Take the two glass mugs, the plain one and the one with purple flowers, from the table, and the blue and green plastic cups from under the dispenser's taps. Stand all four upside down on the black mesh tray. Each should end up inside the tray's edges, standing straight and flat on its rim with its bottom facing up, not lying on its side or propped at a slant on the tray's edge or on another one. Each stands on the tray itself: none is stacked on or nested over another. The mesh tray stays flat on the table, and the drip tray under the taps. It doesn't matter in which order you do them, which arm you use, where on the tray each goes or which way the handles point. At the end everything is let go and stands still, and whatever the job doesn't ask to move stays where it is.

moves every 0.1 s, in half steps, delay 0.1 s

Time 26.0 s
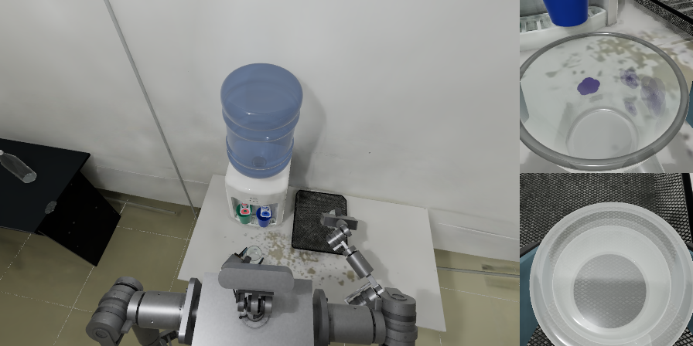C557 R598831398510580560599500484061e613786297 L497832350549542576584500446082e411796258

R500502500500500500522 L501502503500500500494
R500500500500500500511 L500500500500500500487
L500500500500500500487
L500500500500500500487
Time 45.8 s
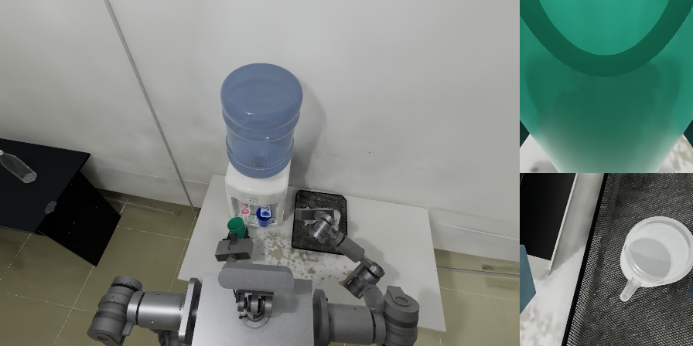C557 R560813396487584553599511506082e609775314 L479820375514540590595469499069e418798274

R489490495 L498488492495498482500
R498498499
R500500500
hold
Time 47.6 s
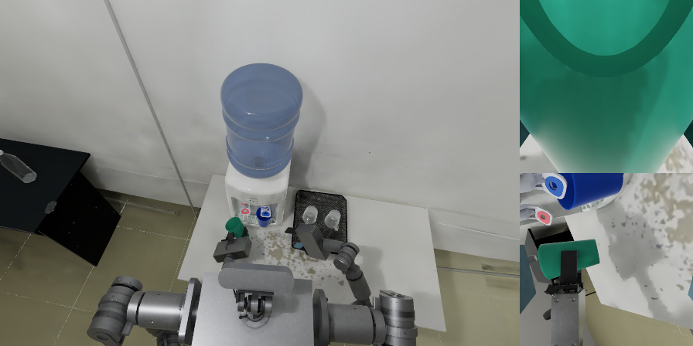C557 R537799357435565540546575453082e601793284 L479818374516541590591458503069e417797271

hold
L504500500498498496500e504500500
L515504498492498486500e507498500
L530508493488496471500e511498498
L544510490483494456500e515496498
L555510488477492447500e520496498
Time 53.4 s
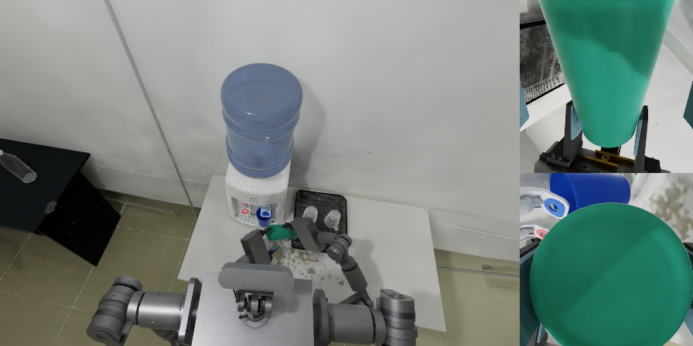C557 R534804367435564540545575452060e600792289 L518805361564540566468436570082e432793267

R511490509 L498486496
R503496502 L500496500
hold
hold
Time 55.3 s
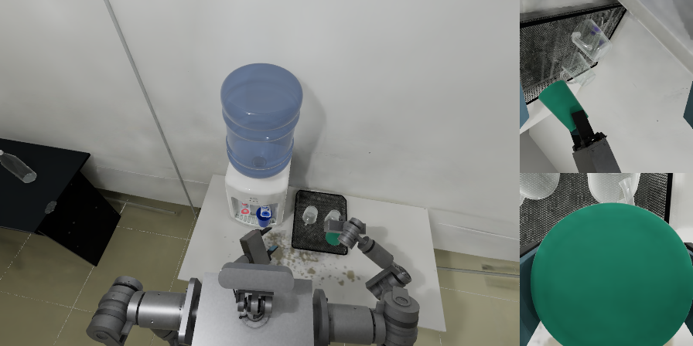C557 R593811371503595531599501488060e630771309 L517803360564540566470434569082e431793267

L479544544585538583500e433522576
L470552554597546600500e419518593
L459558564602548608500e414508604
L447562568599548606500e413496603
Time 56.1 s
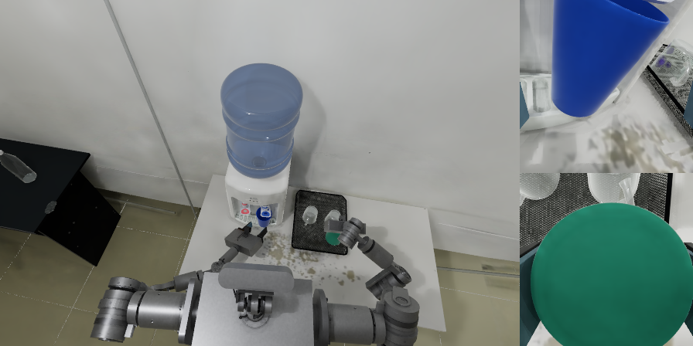C557 R593811371503595531599501488060e630771309 L502824382560530574579462452082e402796301

L496502502
hold
hold
hold
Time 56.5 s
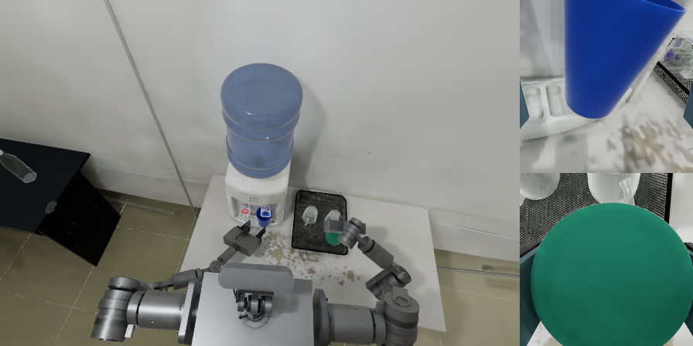C557 R593811371503595531599501488060e630771308 L501825383560530574580471447082e401795303

R500510500 L505500508510502506500
R500520500 L510502514521502511500
R501524498 L513502517523502512500e529502492
R499524497 L513502517522504514500e529502492
R499524497 L510502518523502512500
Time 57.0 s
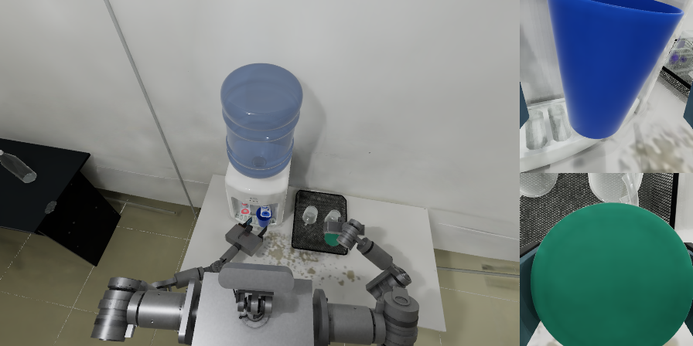C557 R592814371502595531599501488060e630772307 L503825386559524577581484443082e404795303

R501524498 L510502518525502513500
R501524498 L513500517515502510500
R501524498 L514502516505500503500e522498502
R501524498 L511502516e524498499
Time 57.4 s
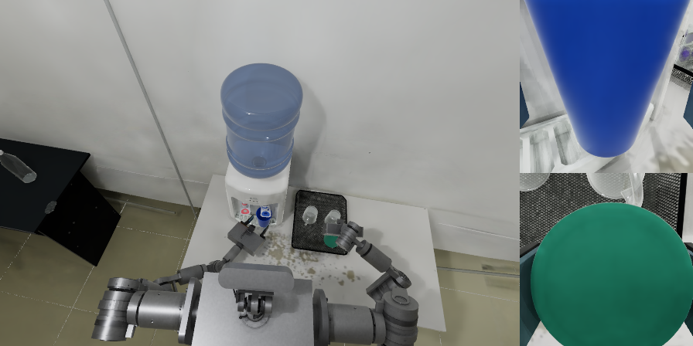C557 R592819371502595531599501488060e630773305 L505826389559518579580500441082e408793307

R501522498 L511504516
R501516498 L511504516
R501512498 L513502517
R500510500 L513504517
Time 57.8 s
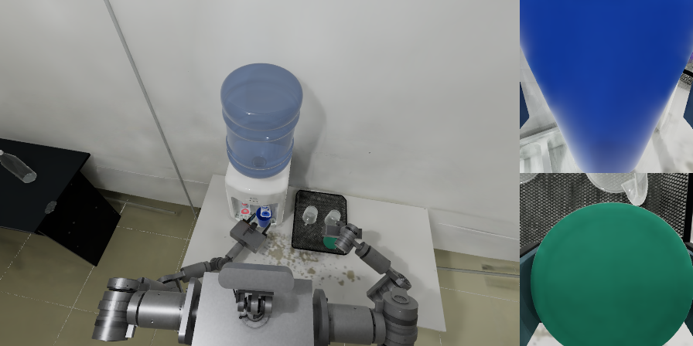C557 R593823370502595531599501488060e630775303 L507827393558518579581500441082e412792309

R500510500 L514502516
R500506500500498500523 L506500509500500500494e512498503
R500502500500498500523 L501500503500500500494
R500500500500500500511 L499500502500500500487
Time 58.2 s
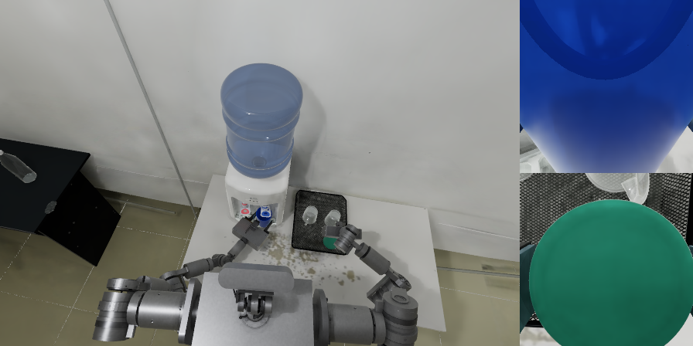C557 R593825371503595531599501488077e630775303 L509827396558517579581501441078e415791312

L500500500500500500487
L500500500500500500487
L500500500500500500487
L500500500500500500494
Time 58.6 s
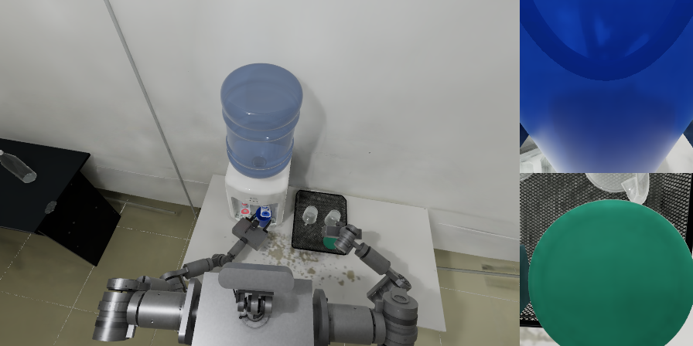C557 R593825371503595531599501488082e630775303 L509827396558517579581500441069e415791312

L500500500500500500494
R501490498 L498494492494500501494
R501480498 L496490481489500502504
R499476497 L493494474485500502500
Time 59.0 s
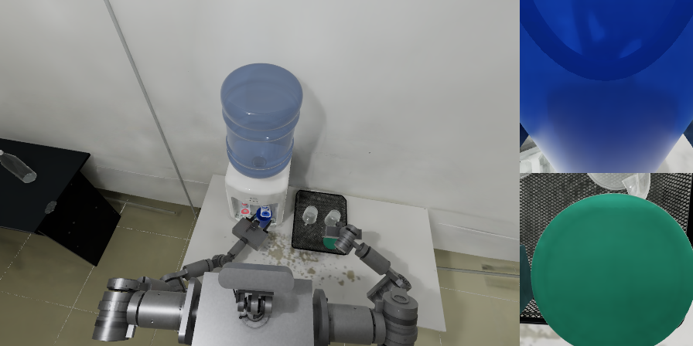C557 R593824370502595530599501489082e630775303 L509827394558520579580500441069e415792308

R498476499 L493496474482500503500
R500476500 L493496474483498501500
R501476498 L494498472486498500500
R499476497 L494500472487500501500e479506496
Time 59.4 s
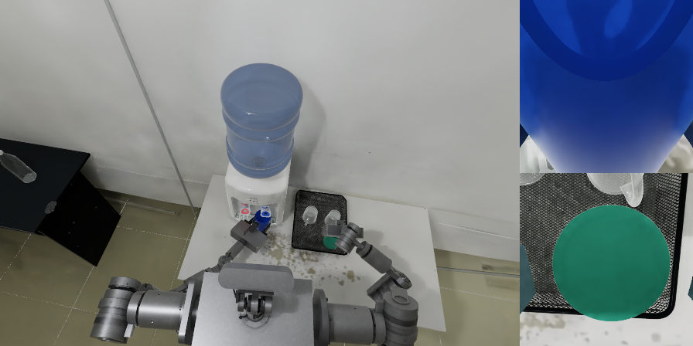C557 R593819370503595530599501489082e630773305 L507826389557531576581495441069e417796294

R498476499 L497500472490500501500e467504515
R500476500 L497506472
R500476500 L496506473
R498476499 L493508474
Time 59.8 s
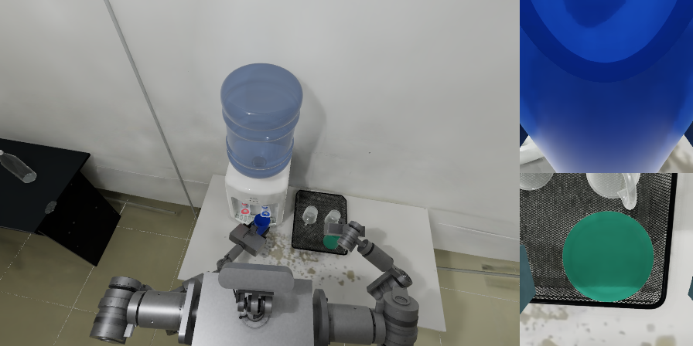C557 R593814369503595530599501489082e630772306 L506826384557535574581492442069e414797293

R498476499 L494510475
R498476499 L494506475
R501476498 L493502474
R493486500 L494502472
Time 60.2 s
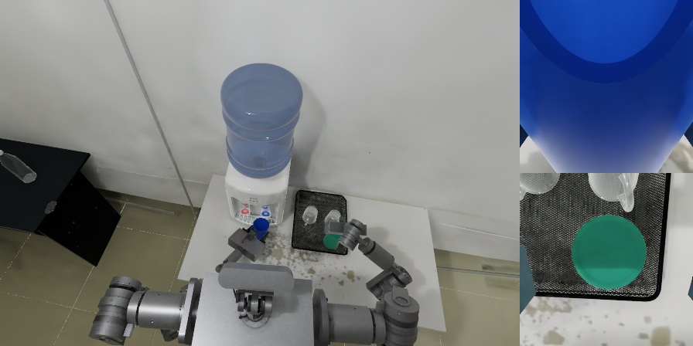C557 R593810369503595530599501489082e630771308 L505827379557535574581492442069e413798289

R483496501502500504500 L494502475
R487500499 L498502485
R491500499500500504500 L498494489494496491500
R488500500 L496488488491494485500
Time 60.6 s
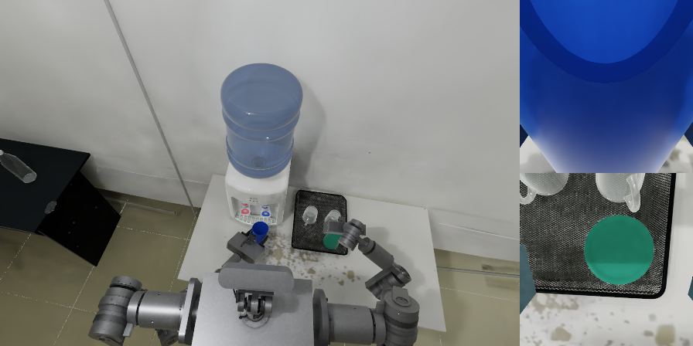C557 R591808369501595531599503489082e629770309 L504827374557535574581490442069e411798284

R488500500501502503500 L497490486491494487500
R484492499501502506500 L496486488489492484500
R479486499500500507500 L498478489486490477500
R478482500501500506500 L499478487486488474500
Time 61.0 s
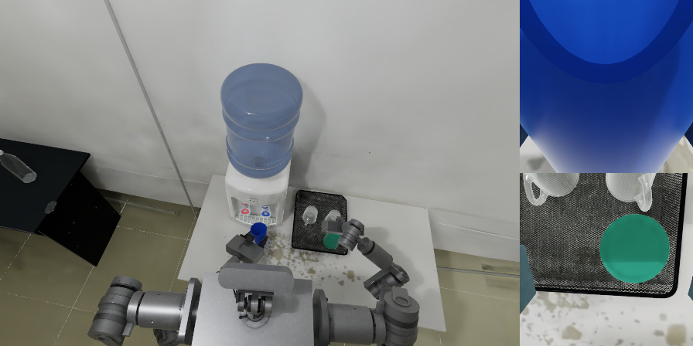C557 R588807369499595531599506488082e628771309 L504825372557534575582479447069e411798280

R478482500501500506500 L499478487484488473500
R479482499500500507500 L496476488483488475500e503500481
R479482499501500506500e482506505 L496476488484488473500e499500483
R488490500e485508502 L500486493491494485500
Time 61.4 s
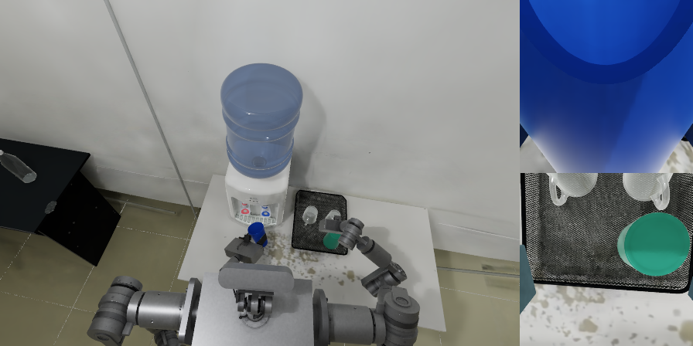C557 R583803368494595532599511488082e626771311 L503819370556532576579454460069e413798274

R494498501
hold
hold
hold
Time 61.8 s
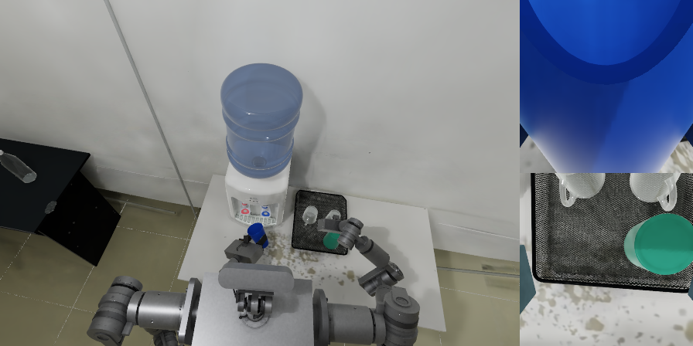C557 R581802368492594532599512488082e624771312 L503818369557532576578449463069e413798273

R479502499501502506500e489508498
R428506497503508518500e461526494
R367506489503516535500e423544487
R320496478503520552500e394556473
R300480467498524558500e375554461
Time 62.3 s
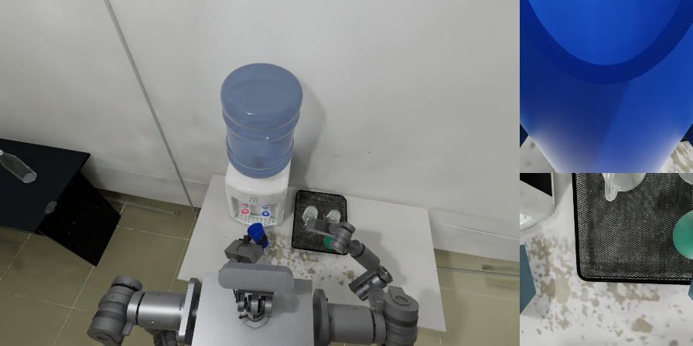C557 R562803367478591536593530480082e613778309 L503818369557532576578449463069e413798273

R304462461494528562500e370546455
R329450460490528560500e380532450
R372450466488524549500e403520455
R424464478492514531500e440508471
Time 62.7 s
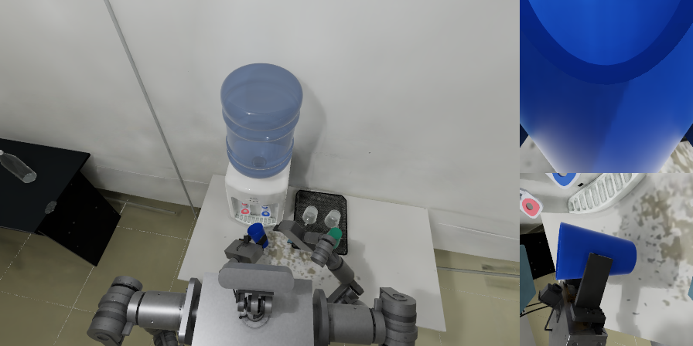C557 R524794360449577540566564461082e589786301 L503818369557532576578449463069e413798273

R470486491498504511500e477502488
R494498498
hold
hold
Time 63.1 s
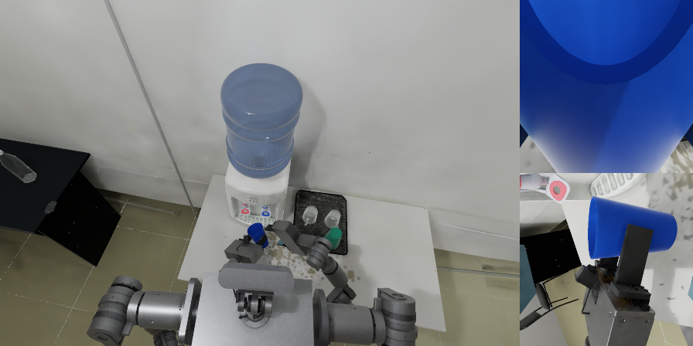C557 R518791358444572541558569457082e583787297 L503818369557532576578449463069e413798273

hold
L501500498498498496500e503500495
L501498498488494485500e505498492
L498494499474488469500e506498490
L499488497465482454500e509498487
L500488496456478443500e511498483
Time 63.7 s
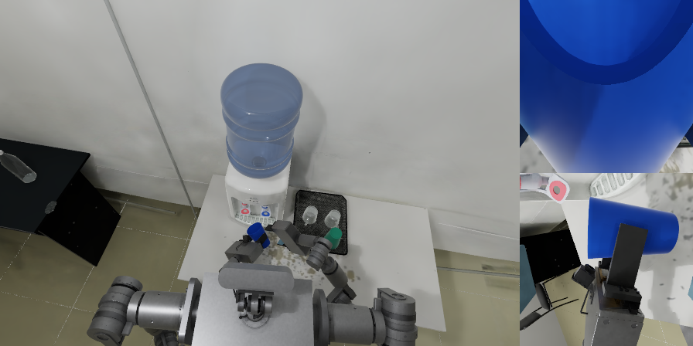C557 R518791358444572541558569457082e583787297 L503817368557532575570433475069e414798272

L500486496448478436500e514496483
L502482494444476431500e515496481
L503480492442474427500e516496479
L505478492442474427500e516494479
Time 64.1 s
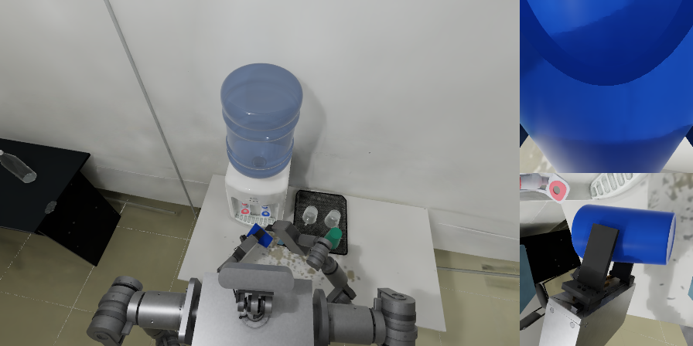C557 R518791358444572541558569457082e583787297 L503814367561533573529406518069e416797268

L505476492443476430500e515494481
L504474493447480435500e514494483
L502476494454482442500e512494484
L502480494462484452500e510496485
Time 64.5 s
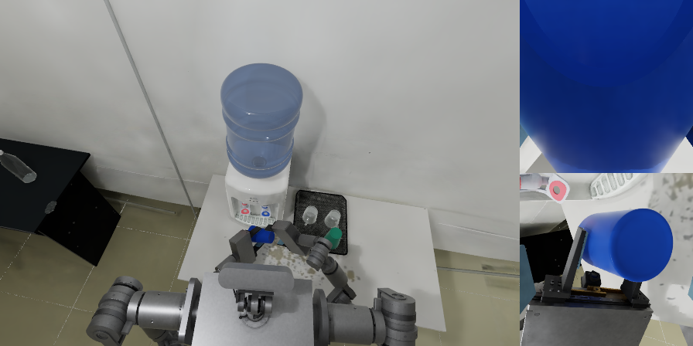C557 R518791358444572541558569457082e583787297 L504809365565530570477420556069e419796265

L503484495472490463500e508496488
L501490498483494478500e504498493
L497496501493496493500e502500497
hold
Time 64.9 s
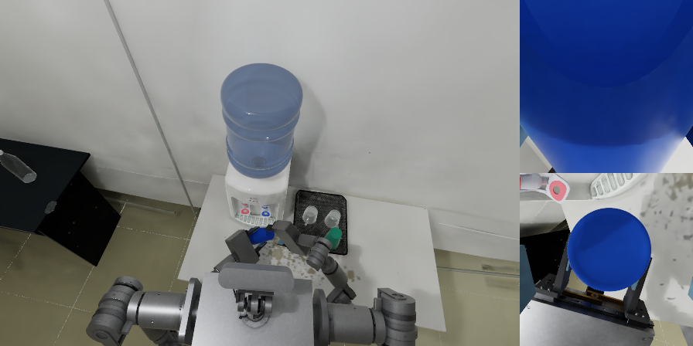C557 R518791358444572541558569457082e583787297 L505806365567528569457439567070e421795263

hold
hold
hold
R493506503
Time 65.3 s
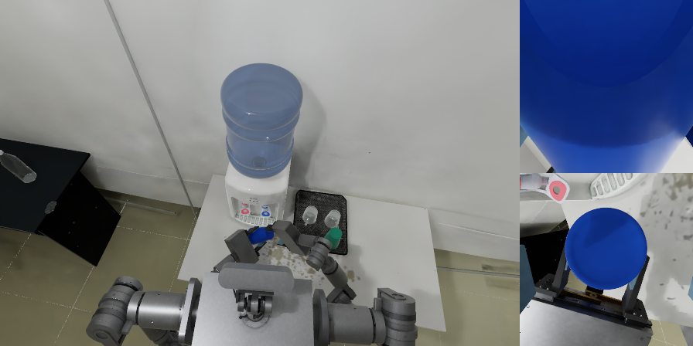C557 R518791358444572541558569457082e583787298 L504806365567528569457440567070e421795262

R487510509
R485512509e522496514
R483514508e529494518
R489518510
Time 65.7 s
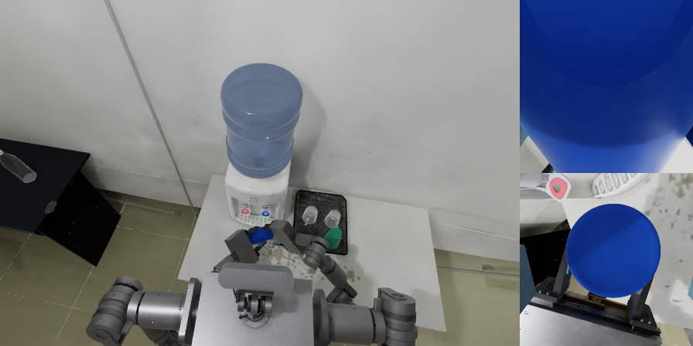C557 R515792359444572541558569457082e584787298 L504806365567528569456440567070e421795262

R489516510
R489516510
R487516509e522494514
R487516509e528492520
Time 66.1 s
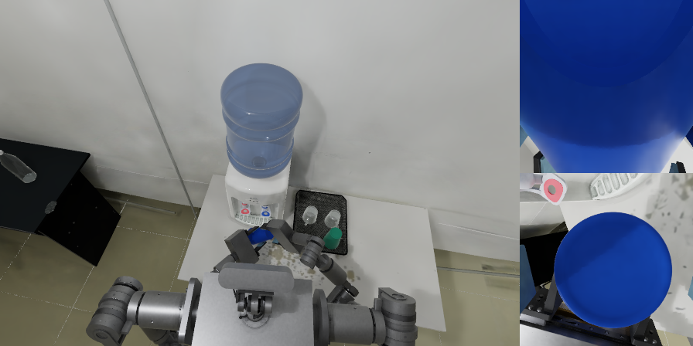C557 R512796362444572541558569457082e586786300 L504806365567528569456440567070e421795262

R492518512
R494512506500500500494
R498504499500500500494
R500500500500500500487
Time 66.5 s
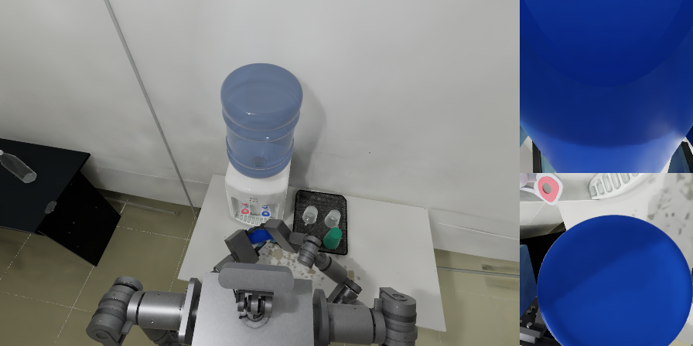C557 R510799363444572541558569457079e588786302 L504806365567528569456440567070e421795262

R500500500500500500487
R500500500500500500487
R500500500500500500487
R500500500500500500487
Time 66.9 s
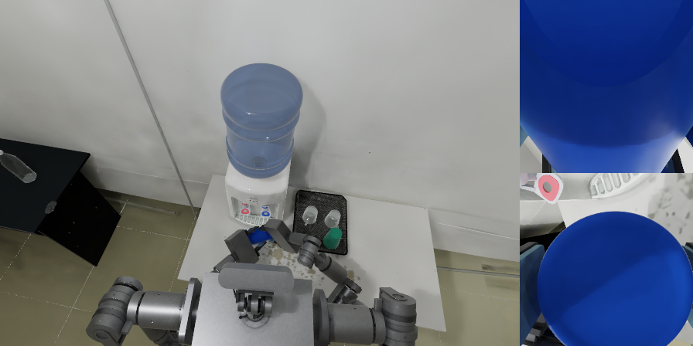C557 R510799363444572541558569457062e588786302 L504806365567528569456440567070e421795262

R500500500500500500487
R500500500500500500487
R500500500500500500494
R500500500500500500494
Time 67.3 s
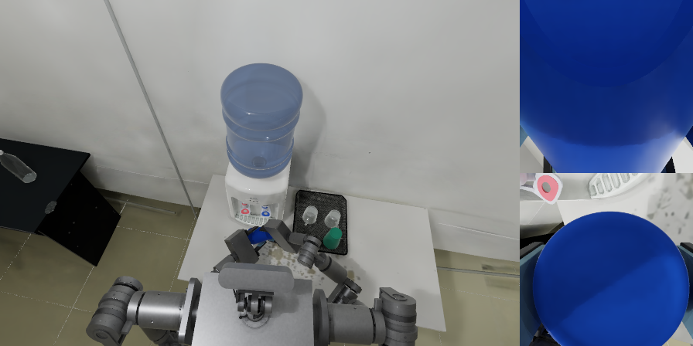C557 R510799363444572541558569457059e588786302 L504806365567528569456440567070e421795262

R500500500500500500494 L500500500502500501514
R500500500500500500504 L500500500500500500513
L500500500500500500506
hold
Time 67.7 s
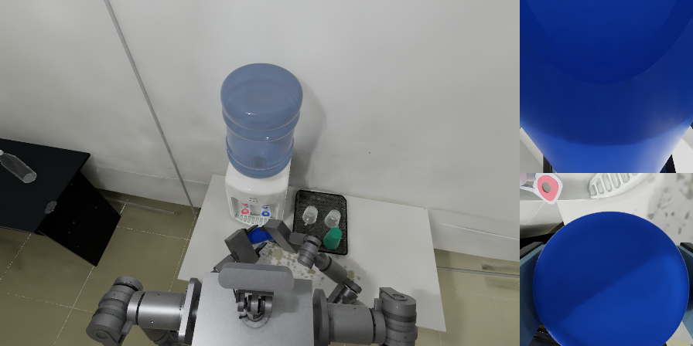C557 R510799363444572541558569457059e588786302 L504806365567528569456440567082e421795262

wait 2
R506502506 L494498494
R512504510 L488498490
R512502510e526492514 L489498491
R514494511e528488523 L490490489
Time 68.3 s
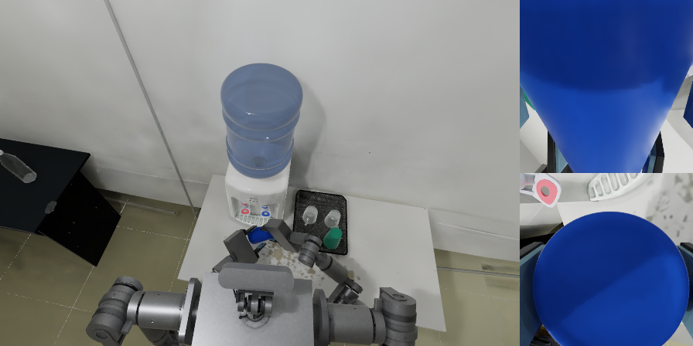C557 R512800364444572541558569457059e590785302 L503805364567528569456440566082e420795261

R517488514 L490480489
R516484515 L489478491
R518484516 L489478491
R518484516 L489478488
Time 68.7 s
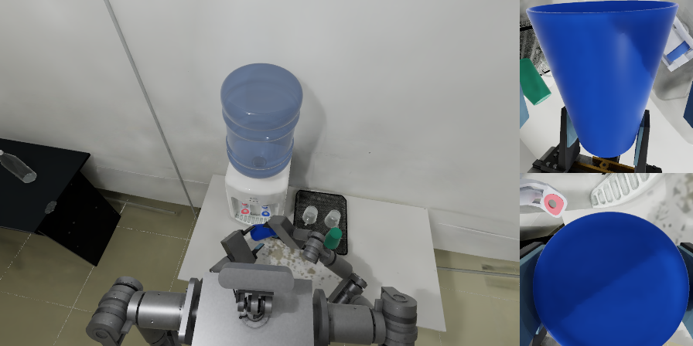C557 R515797367444572540558569457059e594783306 L501801362566528569456440566082e418795260

R516484515 L489478488
R509490508e516488515 L494488494e489502502
R502498504e512492510 L498496499e491502506
hold
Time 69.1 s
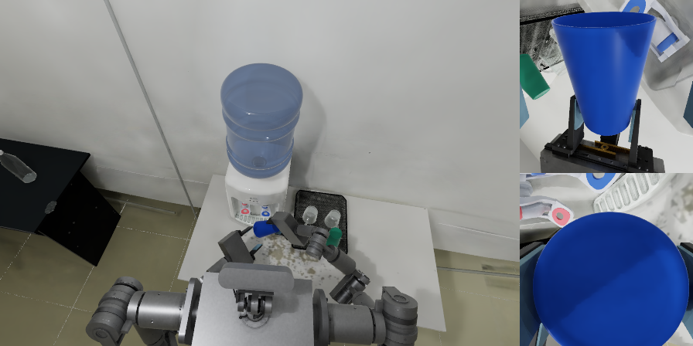C557 R518795369444572541558569457059e596781309 L499798360566528569456440566082e416795259

hold
hold
R519518500500496486500e507492512
R569560506502482452500e530468538
R640592518502470416500e553440562
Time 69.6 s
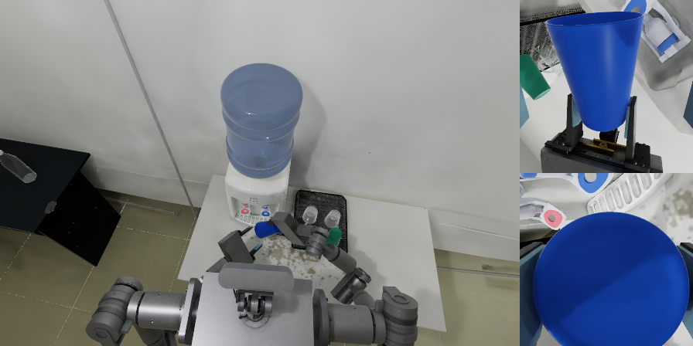C557 R521798369450577539566563459059e599779312 L499798360566528569456440567082e416796259

R703584532498470399500e560422569
R712546533493478407500e556424557
R653514524494490439500e536446537
R561500513498496477500e515478514
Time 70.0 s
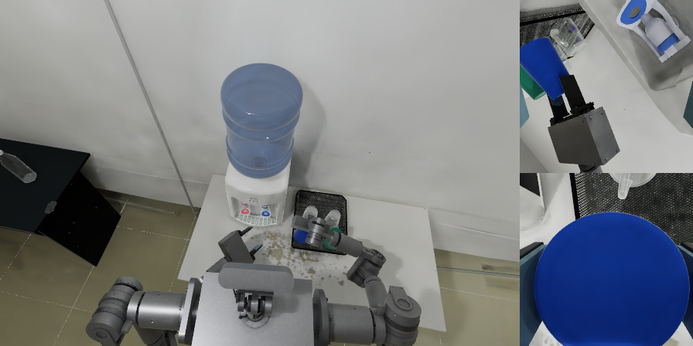C557 R560813374502595531596506474059e609766323 L499798360566528569456440567082e416796259

R511500502
hold
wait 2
R502512501
R502522501
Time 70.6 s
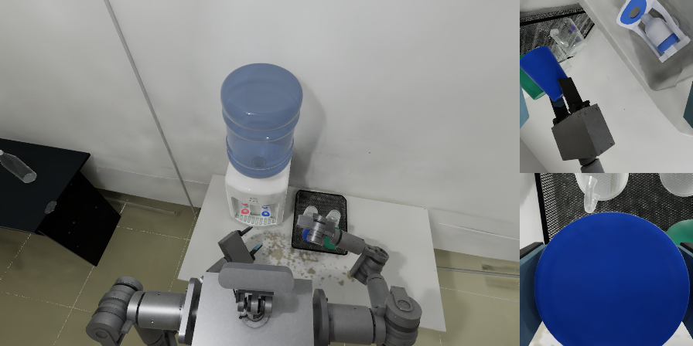C557 R564813375507595530597500475059e611764324 L499798360566528569456440567082e416796259

R501528498
R500528500
R500528500
R501528498
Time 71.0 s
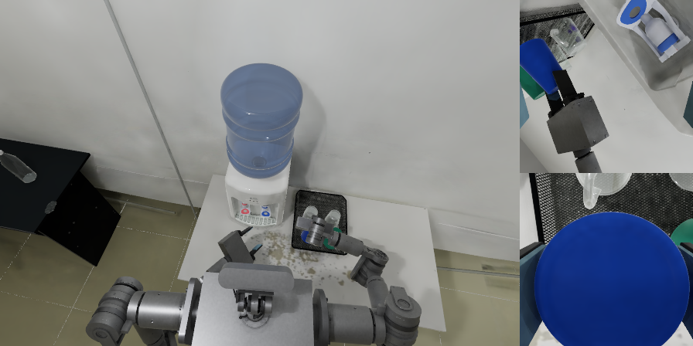C557 R564818375507595530597501475059e611765323 L499798360566528569456440567082e416796259

R501528498
R501526498
R501520498
R500516500
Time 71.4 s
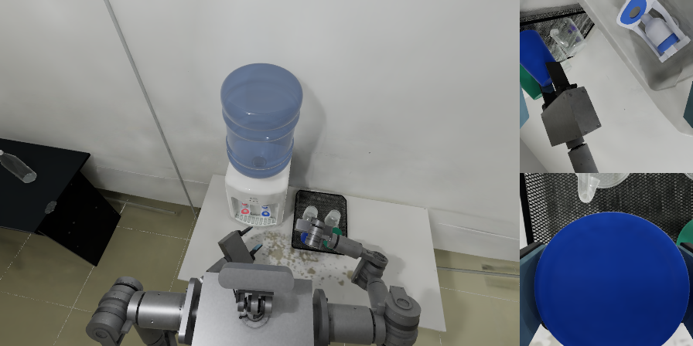C557 R564823375507595530597501475059e611767321 L499798360566528569456440567082e416796259

R500514500
R502512501
R500506500500500500524
R500502500500500500524
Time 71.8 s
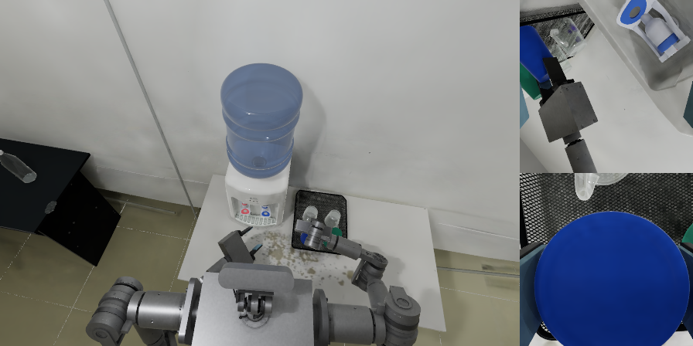C557 R564826376507595530597501475064e611768320 L499798360566528569456440567082e416796259

R501500498500500500513
hold
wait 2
R500490500
R498480499
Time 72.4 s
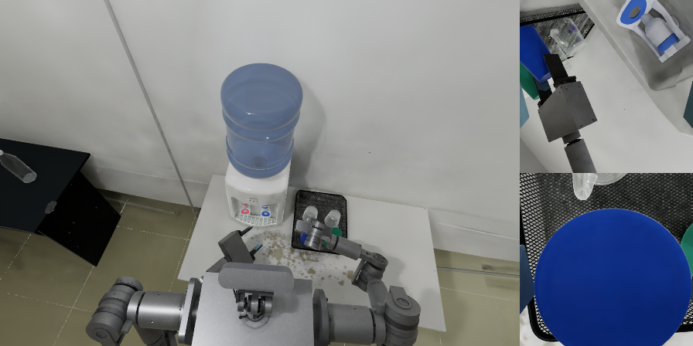C557 R564826375507595530597500475082e611768320 L499798360566528569456440567082e416796259

R498476499
R499476497
R499476497
R500476500
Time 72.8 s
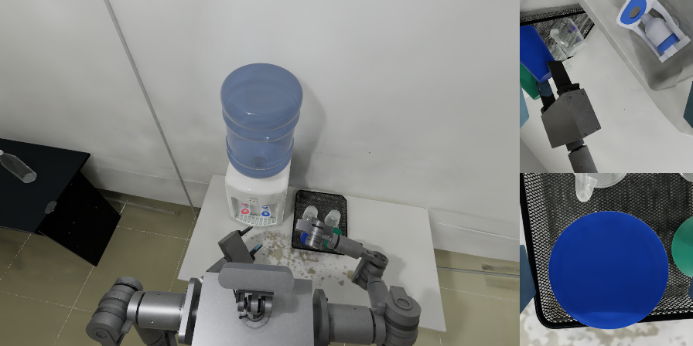C557 R565822375508595530597500475082e611767321 L499798360566528569456440567082e416796259

R500476500
R498476499
R498476499
R498476499
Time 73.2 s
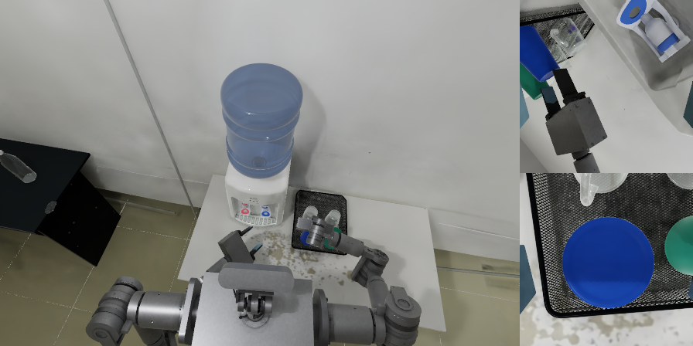C557 R565817374508595530597500475082e611765323 L499798360566528569456440567082e416796259

R499476497
R499476497e490502501
R498476499e490502501
R497478498
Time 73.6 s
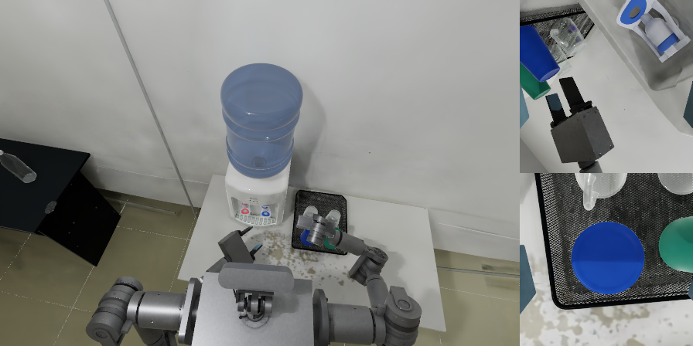C557 R564812374508595530597500475082e610764324 L499798360566528569456440567082e416796259

R500488500
R500496500
hold
hold
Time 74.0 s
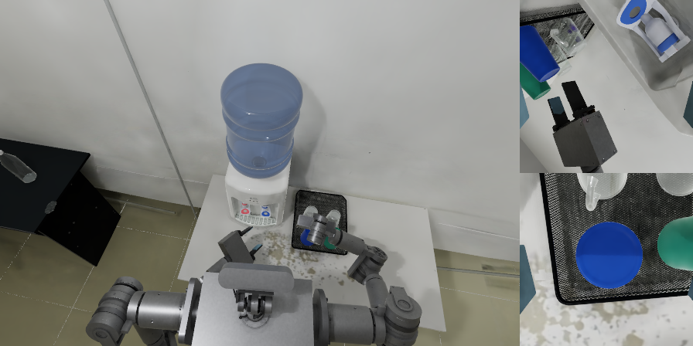C557 R564810374508595530597500475082e610764324 L499798360566528569456440567082e416796259

hold
hold
hold
hold
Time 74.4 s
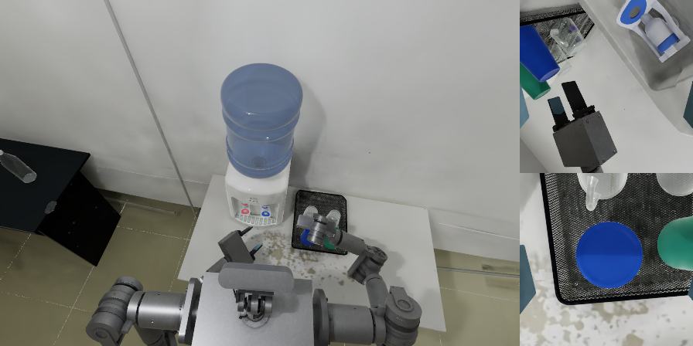C557 R564810374508595530597500475082e610764324 L499798360566528569456440567082e416796259

hold
hold
hold
hold
